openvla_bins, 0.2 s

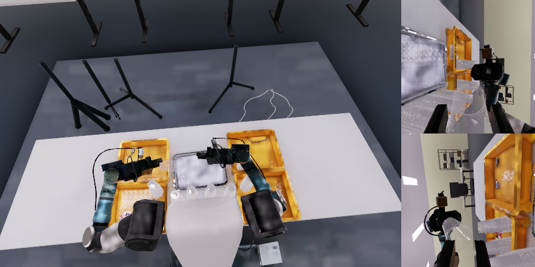R -7 124 1171, -98 -1 22, 18 56 81, 21. L -223 156 1120, 86 -21 46, 30 -52 -80, 47. Camera 1334, -2 -52 -85

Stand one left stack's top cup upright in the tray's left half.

120 127 129 130 119 135 106 130 125 130 129 134 111 228
